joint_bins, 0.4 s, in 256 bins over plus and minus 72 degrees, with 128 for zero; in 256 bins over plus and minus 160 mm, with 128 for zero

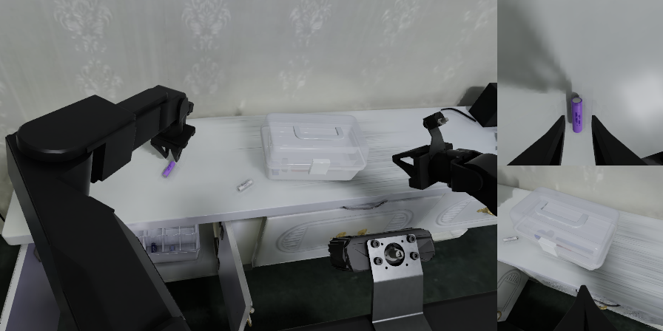R joints -86 81 93 -134 -87 -33 30, 506 -286 517, 77 27 -58, 34 -94 1, 0. L joints 87 -25 -105 59 97 4 -73, 699 182 372, 2 0 -100, -50 -86 0, 27. Torso joints 274. Base. Camera 80 194 1022, 64 -22 -73, -20 -97 12

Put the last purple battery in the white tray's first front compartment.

128 128 128 128 128 128 128 0 127 130 123 125 132 127 132 70 128 128 128 128
